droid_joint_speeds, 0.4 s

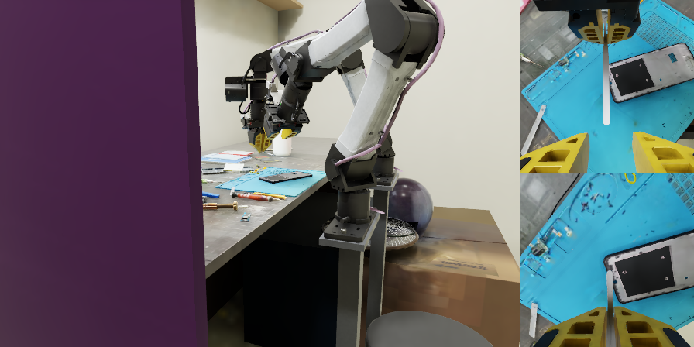R joints 27 114 96 -72 -1 72, 333 -55 99, -1 1 -100, -71 -71 0, 4. L joints -36 61 42 -26 6 6, 241 31 150, 50 -50 -71, -70 -71 1, 28. Camera -134 961 250, 41 -89 -20, -91 -42 -1

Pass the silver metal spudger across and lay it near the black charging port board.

[0.00, 0.00, 0.01, -0.01, 0.00, 0.01, 1.00, -0.01, 0.28, -0.09, 0.36, 0.00, -0.01, 0.70]
